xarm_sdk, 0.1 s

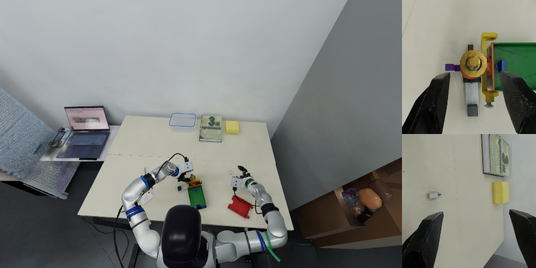R 362 -244 153, 78 34 -53, 58 -8 81, 60. L 332 30 162, 16 -54 -83, -97 -25 -3, 45. Camera -48 -63 1021, 62 3 -79, 2 -100 -2
right.set_servo_cartesian([362.4, -244.2, 153.4, 123.2, -15.2, 103.6])
right.set_gripper_position(628)
left.set_servo_cartesian([332.5, 29.8, 161.7, -177.9, -34.3, -76.9])
left.set_gripper_position(469)

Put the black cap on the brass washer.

right.set_servo_cartesian([375.6, -274.3, 144.2, 119.8, -3.6, 102.7])
right.set_gripper_position(633)
left.set_servo_cartesian([326.5, 29.4, 165.4, -179.1, -36.7, -76.7])
left.set_gripper_position(480)
